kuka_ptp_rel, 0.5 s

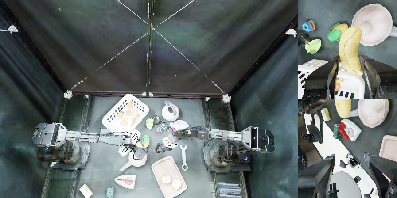R joints -13 -14 34 54 37 17, -22 -54 210, -34 70 -62, 27 -56 -78, 48. L joints 0 -1 14 9 61 34, 33 68 172, 13 -29 -95, -76 58 -29, 32. Camera -219 15 1247, 45 -2 -89, 1 -100 3

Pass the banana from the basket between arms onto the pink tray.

R: PTP_REL {A1 0.14, A2 0.17, A3 -0.19, A4 -0.11, A5 -0.06, A6 0.17}
R: GRIP(47.8)
L: PTP_REL {A1 -8.78, A2 2.11, A3 0.54, A4 14.70, A5 -6.07, A6 -15.34}
L: GRIP(25.3)
